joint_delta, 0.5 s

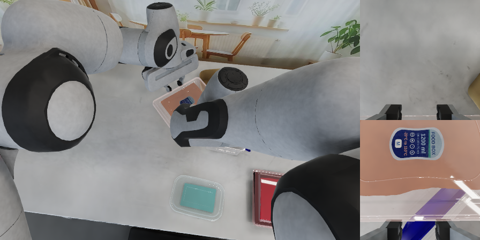R joints 11 22 10 -132 10 165 12, 524 -18 100, 15 17 -97, 69 -73 -2, 33. L joints 9 41 -22 -95 4 125 -9, 644 95 109, -16 -16 -97, 69 -72 0, 34. Camera 137 2 768, 49 7 -87, 16 -99 1

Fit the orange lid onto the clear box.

R302475617481551459181502 L469435492382433593319501
